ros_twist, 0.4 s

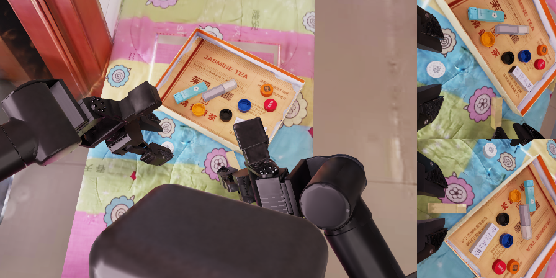R 388 -28 64, 50 24 -83, 43 -90 0, 31. L 435 141 59, 25 -49 -83, -89 -45 0, 47. Camera 51 3 1002, 39 4 -92, 10 -99 0

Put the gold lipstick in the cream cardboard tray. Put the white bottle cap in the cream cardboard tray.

right_twist: {linear: {x: -0.001, y: -0.001, z: -0.080}, angular: {x: -0.01, y: 0.00, z: 0.00}}
right_gripper: {position: 0.032}
left_twist: {linear: {x: -0.002, y: 0.001, z: -0.079}, angular: {x: 0.00, y: 0.00, z: 0.00}}
left_gripper: {position: 0.048}
